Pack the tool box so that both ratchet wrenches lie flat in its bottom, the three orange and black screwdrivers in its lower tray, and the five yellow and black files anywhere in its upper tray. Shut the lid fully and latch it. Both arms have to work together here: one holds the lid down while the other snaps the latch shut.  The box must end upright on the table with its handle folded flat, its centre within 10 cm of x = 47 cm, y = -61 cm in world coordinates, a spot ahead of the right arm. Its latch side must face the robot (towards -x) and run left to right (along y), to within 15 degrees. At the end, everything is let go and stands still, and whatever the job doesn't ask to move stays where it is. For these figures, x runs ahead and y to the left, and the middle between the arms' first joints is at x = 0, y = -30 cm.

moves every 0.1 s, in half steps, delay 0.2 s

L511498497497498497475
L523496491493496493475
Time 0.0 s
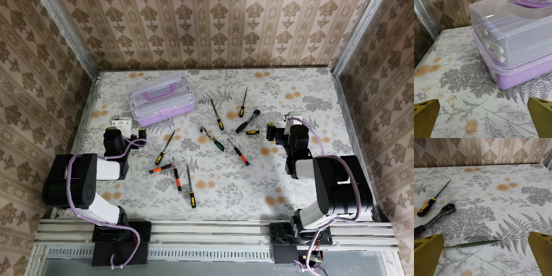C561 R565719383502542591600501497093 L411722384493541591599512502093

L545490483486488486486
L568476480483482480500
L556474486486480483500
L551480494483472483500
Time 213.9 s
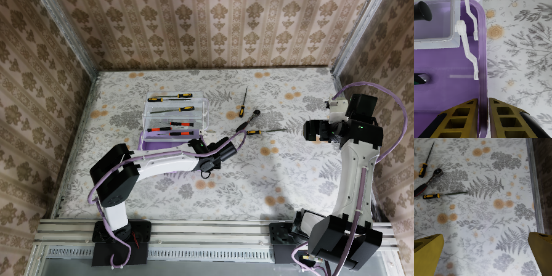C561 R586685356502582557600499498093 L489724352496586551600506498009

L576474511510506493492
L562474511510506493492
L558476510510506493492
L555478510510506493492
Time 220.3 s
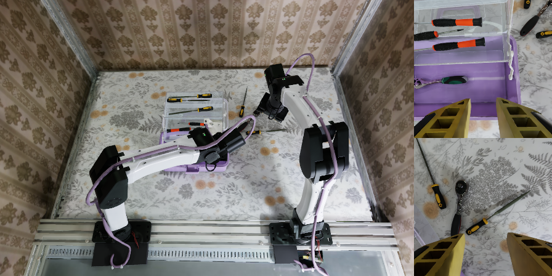C561 R549712390500597525584514448045 L492707352499585552600504496025

R479544507482524487500 L408478499490496496500
R483538506482526485500 L407482495489498494500
R476540519483526483500 L394484496489496494500
R482540507483520486500 L415482498490496493500
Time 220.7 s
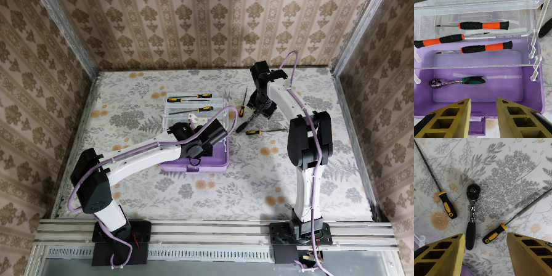C561 R542717397502598521579511439045 L480704354498587550600504497025

R493538490482518485500 L422482496493498493500
R504530484482516485500 L419486493493500493500
R504524490486514486500 L402488496491498492500
R504524487486510486500 L422486496494498492500
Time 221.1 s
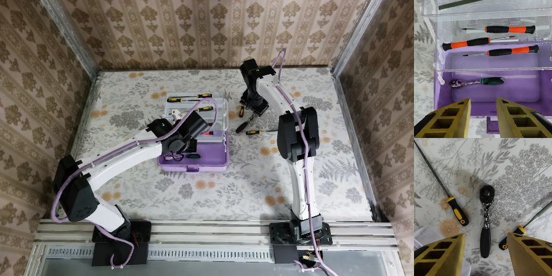C561 R537721401506598518574508433045 L468701356498588548600503498025

R507524479484506487500 L428482496496500490500
R510522479486504486500 L426488495496502490500
R513520479487504487500 L411488496497502489500
R513520479487504487500 L429486495499500490500
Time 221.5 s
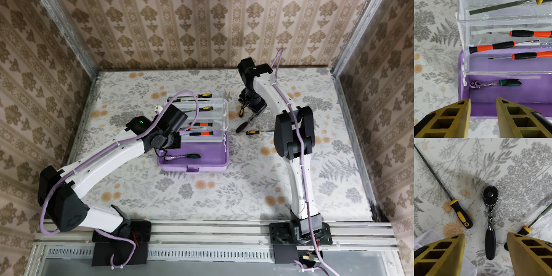C561 R536722403507598517571507430045 L456699358498588547600503498025

R511520480489502489500 L436484496503504489500
R511520480489502489500 L435486498503504489500
R511520480489502489500 L419486499503502489500
R511520480489502489500 L438486498503502489500
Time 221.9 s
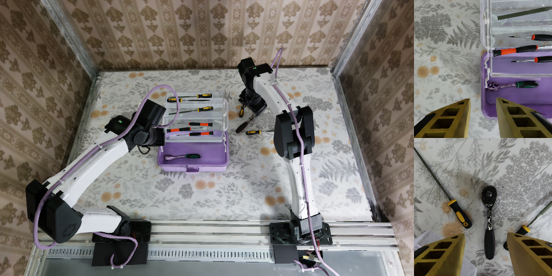C561 R536722402507598517571507429045 L443696360499588548600502499025

R511520480489502489500 L445484496506506489500
R511520480489502489500 L441486498507508490500
R510520482489502489500 L426484500508504489500
R507516487491500492500 L445484499510504490500
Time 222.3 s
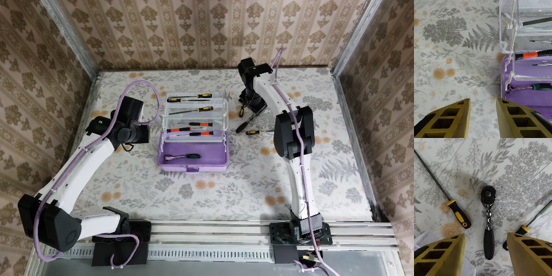C561 R536722402508598516570505429045 L431694362498587549600502499025

R504506493496500496500 L460486500510508490500
R504496499 L467488499510510490500
R503494500 L465488499510506490500
R503494500 L469486497510504490500
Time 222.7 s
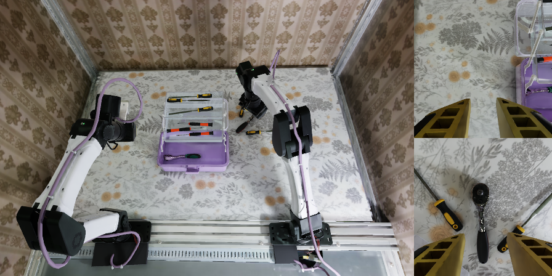C561 R537725400512599511570500429045 L420692363498586551600503499025

R503494500 L480486497510504490500
R503494500 L486486497511504489500
R503494500 L489486497511504489500
R501496501 L491484497511502489500
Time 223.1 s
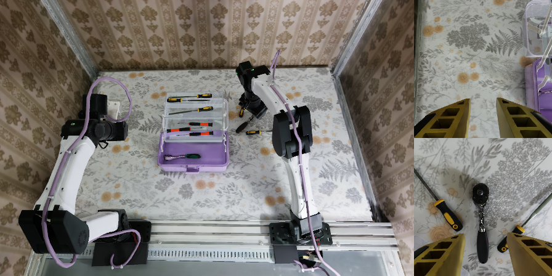C561 R537725400512599511570500429045 L413692364498586551600504498025

R501496501 L491484497511502489500
L491484497511500489500
L491484497511500489500
L497484497511500489500
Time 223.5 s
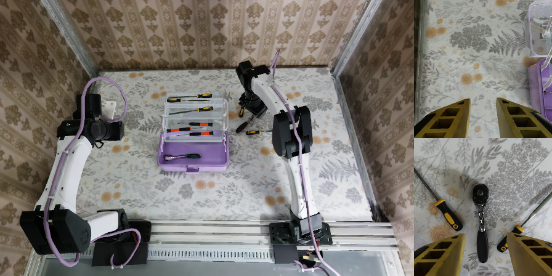C561 R537724400512599512570500429045 L411692364498585552600504497025

L503484497511500489500
L507484496511500489500
L507484496510498487500
L507486496510498487500
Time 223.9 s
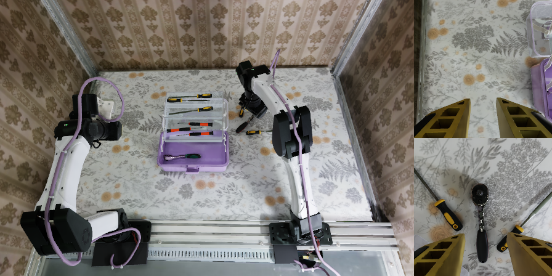C561 R537724400512599511570500429045 L409691365498585553600504496025

L507484496510498487500
L507484496510498487500
L506486494508498489500
L504486496510498490500
L504484496510498490500
L504484496508496489500
L504486496508496489500
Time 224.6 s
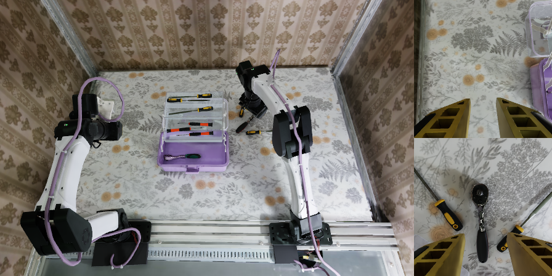C561 R537724400512599512570500429045 L409691365499585553600504495025

L504484496510496487500
L504486496508496489500
L504486496508496489500
L506486494508496489500
L504486496508496489500
L504486496508496489500
L506486494508496489500
L504484496508496489500
L504484496510496487500
L506486494508496489500
L506486494508496489500
L506486494508496489500
L506486494508496489500
R499510501500500500488 L504486496508496489500
R496522501500500500488 L504488496508496489500
R493544504500500500494 L503492497506496491500
R492562506 L504498499504496493500
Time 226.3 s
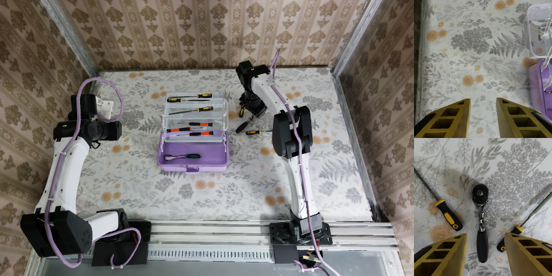C561 R537724400512599512570500429037 L409690364500584554600503495025

R489572506 L503500497504496493500
R490572507 L503500497503496494500
R489562509503498500500 L503500497503496494500
R489550509 L503502497501496493500
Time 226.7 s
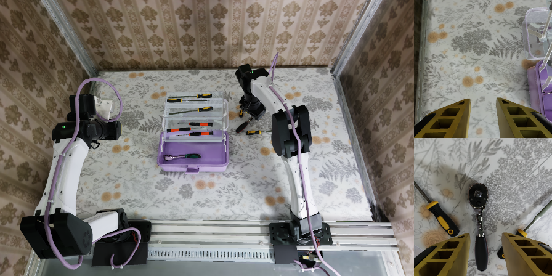C561 R537730400513599510570498429034 L409689364501583555600503495025

R489544506 L503502497501496493500
R490542504 L503502497501496493500
R490540501 L503502497501496493500
R490540501 L503502497501496493500
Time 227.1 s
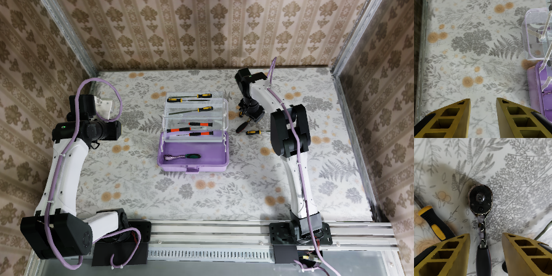C561 R537734401513599511570499429034 L410689364501583556600502495025

R492542500 L503502497503498494500
R492542500
R493536499
R493530499
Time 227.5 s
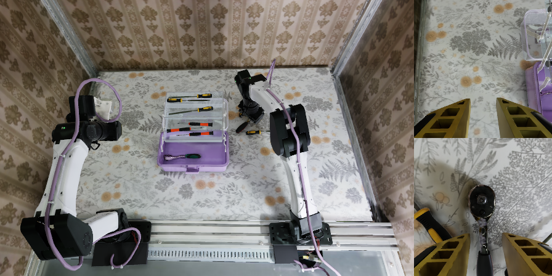C561 R537737401513599511570499429034 L410690364502583556600500496025

R491526497
R491526497
R493524496
R493526496
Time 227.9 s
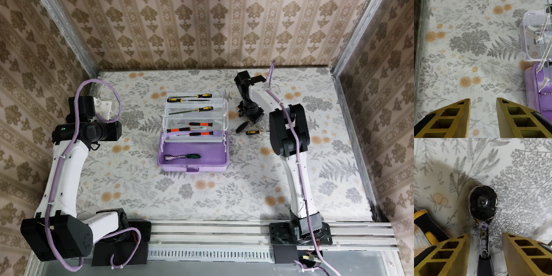C561 R537738401513599512570499429034 L410690364503583556600499496025

R493526496
R493524496
R493524496
R493524496
R493524496
R493524496
R493524496
R493524496
R494522497
R496514499
R497514500
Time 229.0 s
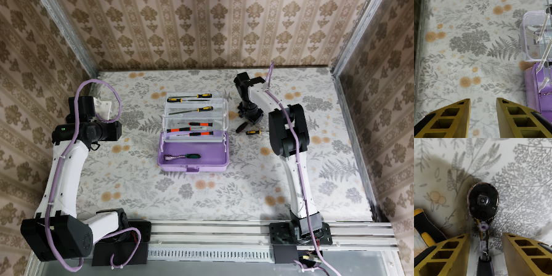C561 R536739401513599511571499429034 L410690364503582557600499496025

R497514500
R497514500499500501466
R497514500499500501466
R499514496496500501487
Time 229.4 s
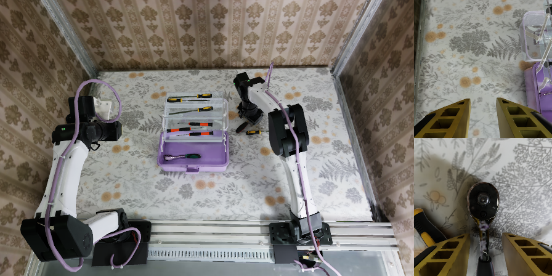C561 R536739401513598512571499430024 L410690364503582557600499496025

R500514494496500501490
R500514494496500501490
R500514494496500501490
R500514494
R500514494
R500514494
R500512494
R500512494
R500512494
R500512494
R500512494
R500512494
R500512494
R500512494
R500494497
R500476500
R497452497496490501490
R496428496494482503490
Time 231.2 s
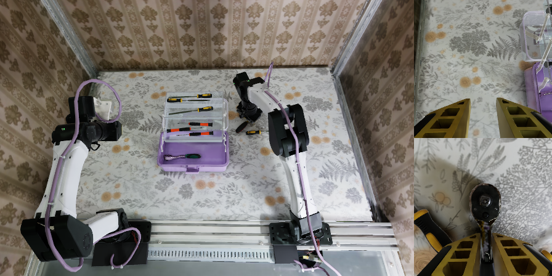C561 R536739402513598513571500430011 L410690364503582557600499496025

R491402489494468503490
R487384490496456504490
R484378485497448506490
R483370480497442506490
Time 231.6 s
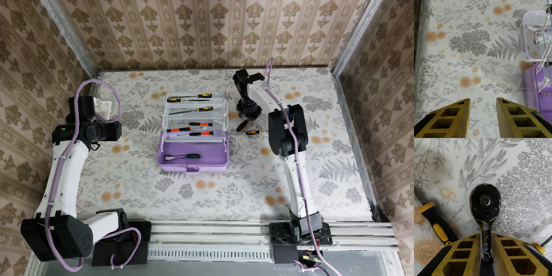C561 R535735402513599511576497435011 L410690364503582557600499496025

R479362479501438507490
R477350480507436510490
R476346476511436511490
R481360479511452511490
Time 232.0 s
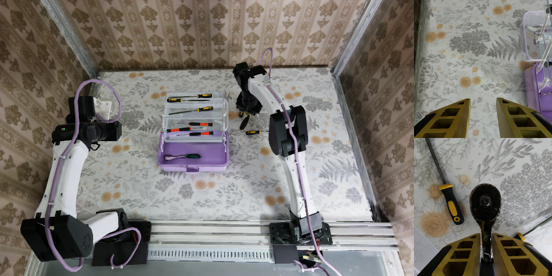C561 R534727401510599509590495456011 L410690364503582557600499496025

R480350483516452513490
R479348485521450513490
R477342480526444514490
R481360479524456513490
